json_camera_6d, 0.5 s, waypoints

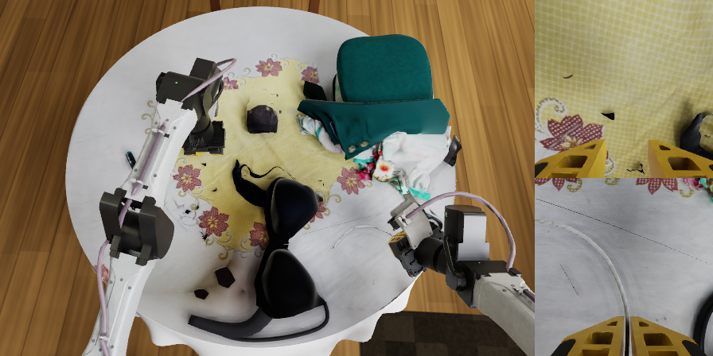R 268 129 892, -38 -11 92, 79 -55 26, 2. L -136 -62 972, 3 36 93, 100 -2 -3, 25. Camera 904, 1 -45 -90
{"right": {"position": [0.268, 0.129, 0.892], "rotation": [-0.482, -0.824, -0.297, 0.791, -0.555, 0.256], "gripper": 0.002}, "left": {"position": [-0.136, -0.062, 0.972], "rotation": [-0.007, -0.932, 0.363, 0.999, -0.018, -0.027], "gripper": 0.025}}

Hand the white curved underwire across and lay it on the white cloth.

{"right": {"position": [0.264, 0.145, 0.919], "rotation": [-0.481, -0.827, -0.291, 0.782, -0.555, 0.284], "gripper": 0.000}, "left": {"position": [-0.146, -0.059, 0.981], "rotation": [-0.033, -0.917, 0.398, 0.999, -0.038, -0.003], "gripper": 0.025}}
